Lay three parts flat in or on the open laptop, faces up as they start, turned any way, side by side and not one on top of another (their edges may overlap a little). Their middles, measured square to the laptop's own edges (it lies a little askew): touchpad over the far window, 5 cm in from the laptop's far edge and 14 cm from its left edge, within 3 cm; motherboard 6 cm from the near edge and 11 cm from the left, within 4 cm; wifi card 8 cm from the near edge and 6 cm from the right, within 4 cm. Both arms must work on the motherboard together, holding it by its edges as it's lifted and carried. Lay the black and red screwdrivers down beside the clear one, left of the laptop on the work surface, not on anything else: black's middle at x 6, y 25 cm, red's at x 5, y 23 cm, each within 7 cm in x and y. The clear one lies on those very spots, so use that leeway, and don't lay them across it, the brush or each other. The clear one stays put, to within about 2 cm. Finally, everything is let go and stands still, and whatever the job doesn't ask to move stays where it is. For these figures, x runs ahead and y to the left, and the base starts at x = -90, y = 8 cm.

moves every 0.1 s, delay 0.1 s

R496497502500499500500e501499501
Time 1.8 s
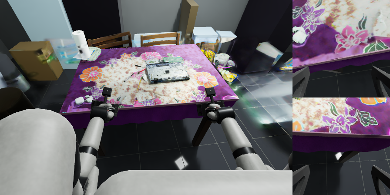C547 R584659383513566574598479502089e572605266 L441660385485566574597525498089e451606268

R485489509501496501500e504496505 L497497501
R471479516502491501500e508492510 L497497501
R459467522503488501500e513486516 L498498501
R448459523504484501500e517481520 L498498501
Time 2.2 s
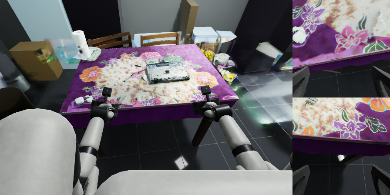C547 R575656386506566575598480510089e574603268 L441660385485566574597525498090e451606268

R440457518503481500500e519477522 L498498501
R439461508500479499500e522472523
R440466496498479498500e523467523
R445473483495478496500e525462522
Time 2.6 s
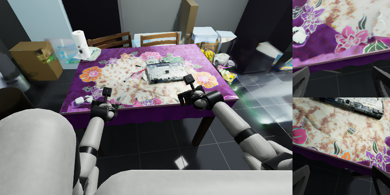C547 R549642391483565575591481536089e582594276 L441660385485566574597525498090e451606268

R455483470492479493500e525458519
R469493459490480491500e525455516
R485501450488482490500e524452512
R503508443485486488500e523451508
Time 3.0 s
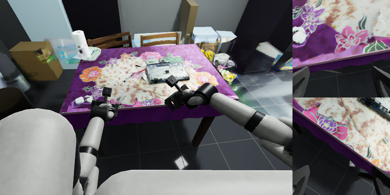C547 R529639376468575557574482565089e591578283 L441660385485566574597525498090e451606268

R519510440484489487500e521450504
R530509440484492487500e519452500
R539508440484495487500e517454496
R544505443484498487500e514458493
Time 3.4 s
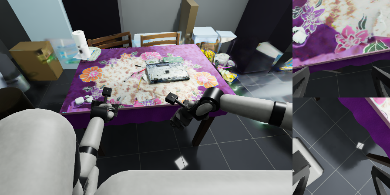C547 R535645349474591532560489579089e599560284 L441660385485566574597525498090e451606268

R543502446485500488500e512462492
R539498454488501490500e509467491
R533497462490502493500e507473491
R525496473493502495500e505480492
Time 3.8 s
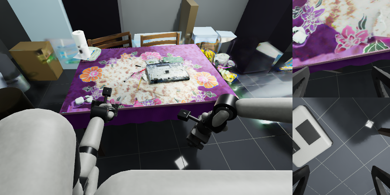C547 R550648327488599512559498581089e603547281 L441660385485566574597525498090e451606268

R515496484496501497500e503488495
R504496494e501495498
R500497498
R499498498
